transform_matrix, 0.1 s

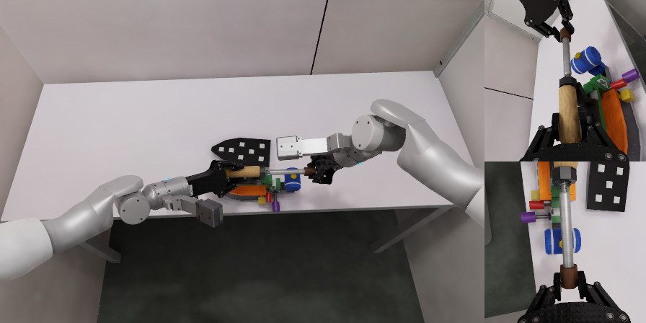R 503 -170 145, 20 27 -94, 98 2 21, 21. L 499 9 145, 42 -85 -32, -63 -2 -77, 25. Camera 147 -7 867, 47 1 -88, 0 -100 -1
right matrix: -0.076 0.977 0.197 0.503 0.963 0.021 0.270 -0.170 0.260 0.210 -0.942 0.145; gripper: 0.021
left matrix: -0.653 -0.632 0.417 0.499 -0.523 -0.022 -0.852 0.009 0.548 -0.774 -0.316 0.145; gripper: 0.025

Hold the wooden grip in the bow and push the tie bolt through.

right matrix: -0.047 0.995 0.088 0.506 0.964 0.022 0.263 -0.170 0.260 0.097 -0.961 0.145; gripper: 0.000
left matrix: -0.653 -0.633 0.417 0.498 -0.523 -0.022 -0.852 0.008 0.548 -0.774 -0.316 0.145; gripper: 0.000
